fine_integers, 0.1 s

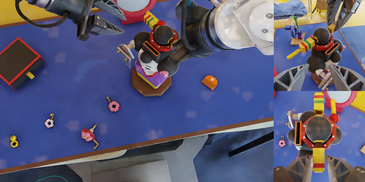R 378 -117 440, 34 23 -91, 55 -84 -1, 17. L 451 14 464, -15 -77 -62, -98 19 1, 32. Camera 78 31 1036, 34 -5 -94, -15 -99 0
37791,-11744,44040,-28307,-8374,-6072,1678,45060,1377,46358,14980,-17946,7164,3208

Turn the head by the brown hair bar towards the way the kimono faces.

37784,-11823,44045,-28296,-8378,-6059,3314,44472,2303,45767,15389,-17528,7421,3314
